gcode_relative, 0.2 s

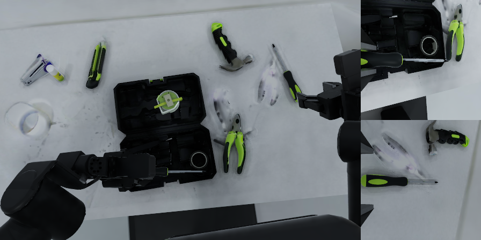R 368 -329 99, 54 15 -83, 27 -96 0, 70. L 207 123 90, -4 -51 -86, -100 9 0, 27. Camera 157 40 835, 23 -2 -97, -10 -99 0

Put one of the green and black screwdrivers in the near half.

T1 G91 G1 X5.2 Y1.5 Z-8.3 A-0.1 B0.0 C-1.2 S71.3
T2 G91 G1 X-0.2 Y1.9 Z-10.0 A0.7 B0.0 C0.0 S0.0
